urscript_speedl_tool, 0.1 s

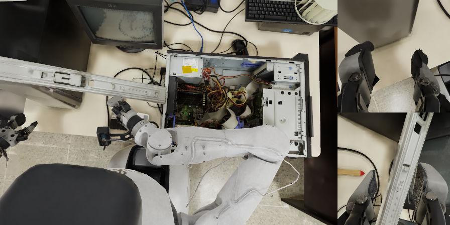R -196 726 126, -71 38 60, 9 -79 60, 47. L -560 820 75, 37 59 72, 90 -1 -44, 45. Camera 1025, 1 99 13, 100 -1 0

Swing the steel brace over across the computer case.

speedl(in_tool([-0.088, -0.021, 0.014, -0.37, -0.17, -0.12]), a=5) # right
rq_move(153) # right
speedl(in_tool([0.000, 0.000, 0.000, 0.00, 0.00, 0.00]), a=5) # left
rq_move(161) # left
